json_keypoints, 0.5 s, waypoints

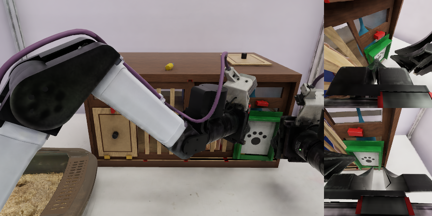R 346 -290 122, 99 -1 -15, -1 -100 0, 30. L 375 -205 146, 65 -76 -9, -76 -65 0, 0. Camera -145 6 425, 92 2 -40, 2 -100 0
{"right": {"points": [227.2, -288.9, 139.7, 346.1, -264.5, 122.2, 345.8, -314.9, 122.2]}, "left": {"points": [297.2, -113.8, 156.8, 367.2, -211.2, 146.1, 382.4, -198.2, 146.2]}}

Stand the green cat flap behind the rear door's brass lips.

{"right": {"points": [247.2, -291.2, 141.3, 366.5, -266.9, 127.0, 366.0, -317.4, 126.3]}, "left": {"points": [297.3, -113.8, 156.9, 367.1, -211.4, 146.2, 382.3, -198.4, 146.2]}}
